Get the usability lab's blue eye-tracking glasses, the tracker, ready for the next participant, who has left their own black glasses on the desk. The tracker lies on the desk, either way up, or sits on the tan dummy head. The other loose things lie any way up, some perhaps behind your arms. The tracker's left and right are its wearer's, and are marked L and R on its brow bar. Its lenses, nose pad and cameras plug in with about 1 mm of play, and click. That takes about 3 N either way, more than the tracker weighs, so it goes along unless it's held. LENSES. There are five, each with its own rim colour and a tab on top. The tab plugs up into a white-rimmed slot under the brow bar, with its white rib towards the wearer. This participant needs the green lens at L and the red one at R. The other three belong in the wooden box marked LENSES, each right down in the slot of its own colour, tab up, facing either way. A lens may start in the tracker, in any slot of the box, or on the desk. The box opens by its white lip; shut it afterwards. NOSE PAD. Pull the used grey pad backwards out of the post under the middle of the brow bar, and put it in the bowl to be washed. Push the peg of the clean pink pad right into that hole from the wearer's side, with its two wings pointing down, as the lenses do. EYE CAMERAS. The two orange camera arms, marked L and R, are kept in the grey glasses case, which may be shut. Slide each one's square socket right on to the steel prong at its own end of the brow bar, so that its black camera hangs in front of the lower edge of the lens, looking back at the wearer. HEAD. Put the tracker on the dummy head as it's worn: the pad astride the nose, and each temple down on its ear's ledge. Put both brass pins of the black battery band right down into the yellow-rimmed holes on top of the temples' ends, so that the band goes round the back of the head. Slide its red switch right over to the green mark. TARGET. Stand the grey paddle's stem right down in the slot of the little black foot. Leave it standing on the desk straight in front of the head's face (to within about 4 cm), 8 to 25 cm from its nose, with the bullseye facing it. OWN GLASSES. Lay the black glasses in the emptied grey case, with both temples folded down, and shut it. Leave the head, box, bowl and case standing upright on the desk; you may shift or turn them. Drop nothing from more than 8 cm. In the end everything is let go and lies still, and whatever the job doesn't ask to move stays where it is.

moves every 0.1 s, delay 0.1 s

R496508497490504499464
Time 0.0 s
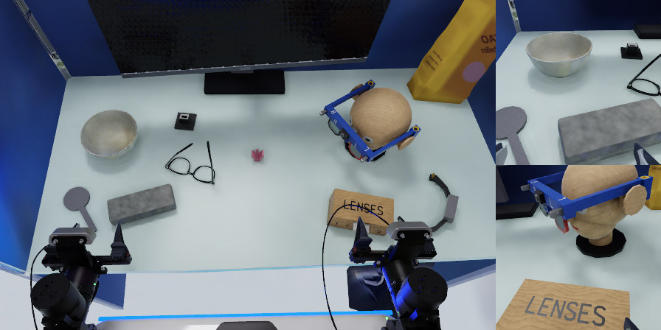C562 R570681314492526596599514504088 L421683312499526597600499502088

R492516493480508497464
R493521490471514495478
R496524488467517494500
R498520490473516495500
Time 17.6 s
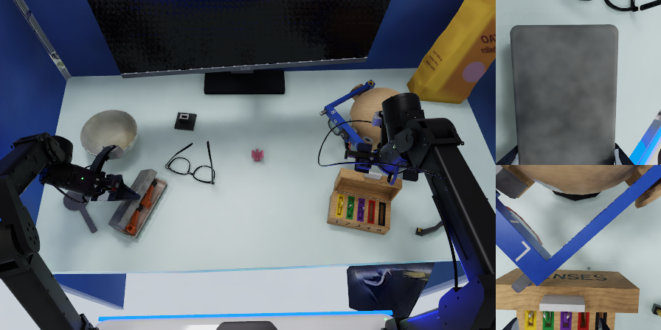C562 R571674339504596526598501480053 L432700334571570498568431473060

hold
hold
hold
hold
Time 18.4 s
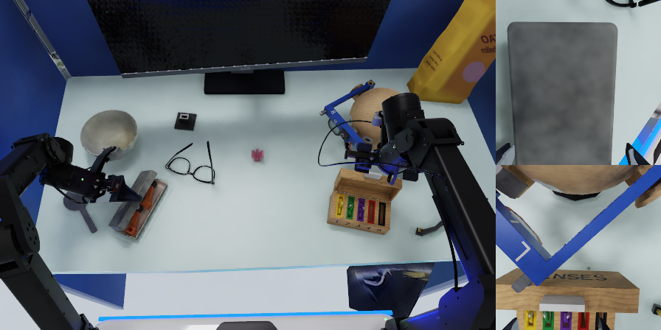C562 R571674339504596526598501480053 L432700333571570497567431474078

L500499503
L500499502
hold
hold
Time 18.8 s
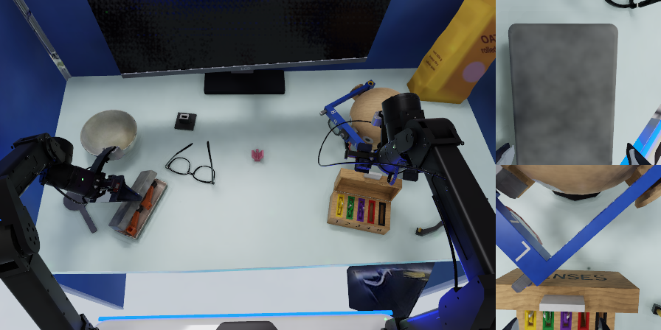C562 R571674339504596526598501480053 L432700333571570498567431474078

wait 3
L490490500
L480480500500500502500
L487484497503500517500
L500494494505500531500
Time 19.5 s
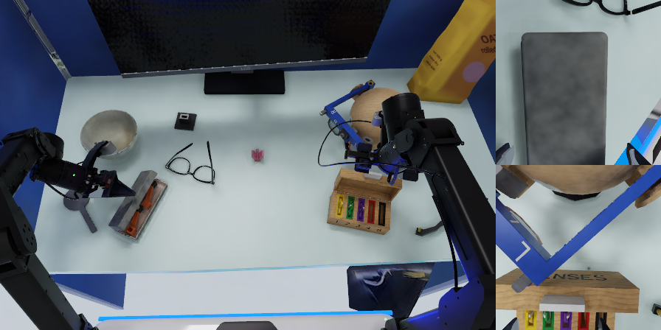C562 R571674339504596526598501480053 L428695334569572500569434472078

L510500497508500541500
L508503499508497544500
L505503500509495546460
L505502500510494547460
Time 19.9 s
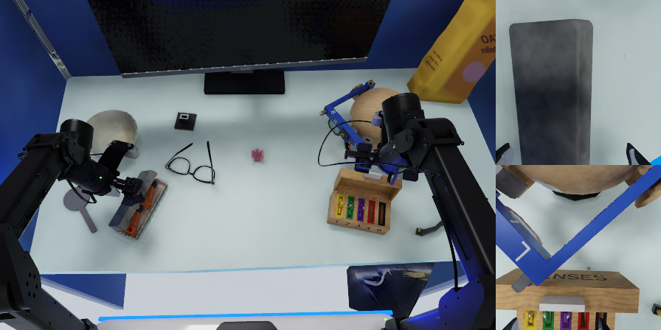C562 R571674339504596526598501480053 L433693331528596507590477464071

L504501500511494548465
L503498500513495548484
L502496500513495546494
L501496499512495545500
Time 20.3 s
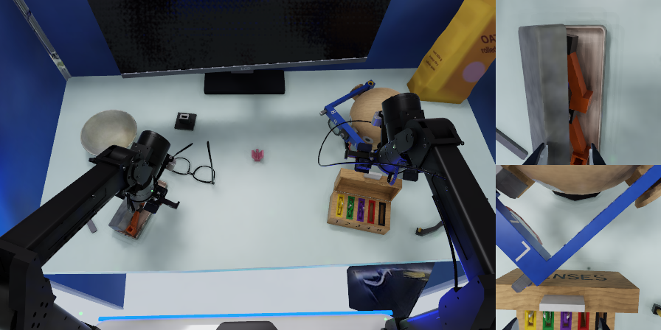C562 R571674339504596526598501480053 L439694330471594520587534464030

L499494500510495536500
L497492501510496529500
L494492502507497517500
L493494503505499509500
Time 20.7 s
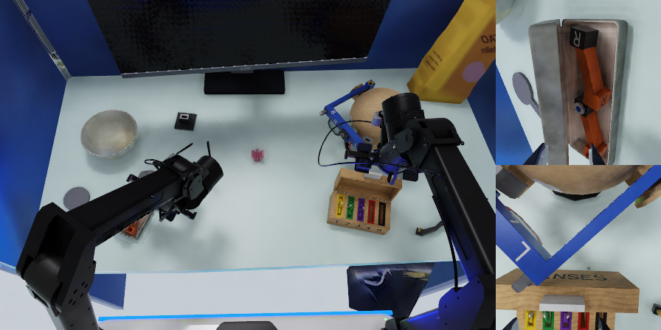C562 R571674339504596526598501480053 L441694329437573526567568471030

L495495504503500505500
L495496504503500504500
L495496504503500504500
L496496503503500504500
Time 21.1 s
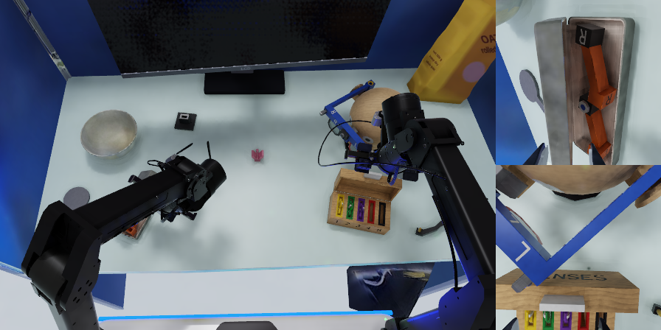C562 R571674339504596526598501480053 L441694329435571527566570472030

L497497502502500503500
L498499501
hold
hold
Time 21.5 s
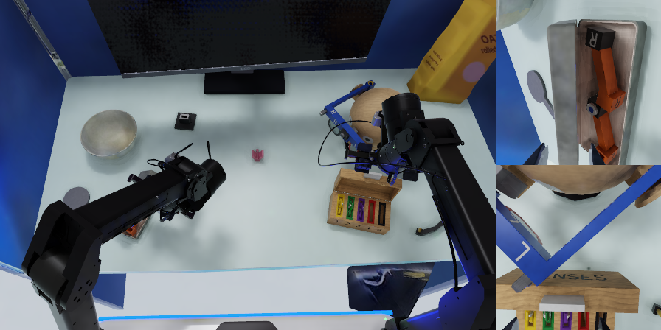C562 R571674339504596526598501480053 L440693330433569529564573474030

hold
hold
L495504502
L491507503
L490508504
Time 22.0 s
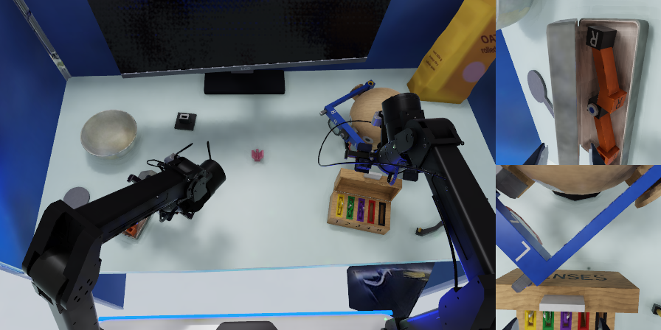C562 R571674339504596526598501480053 L439694330433568528563573474030

L493506505
L496503504
L497503503
L496503503
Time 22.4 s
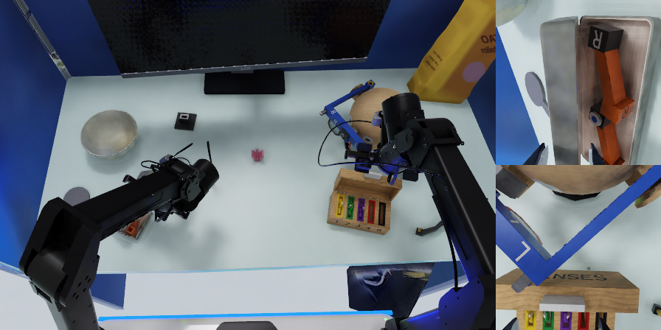C562 R571674339504596526598501480053 L436696331433568528563573473030

L495504503
L495504503
L497502503
L499500503
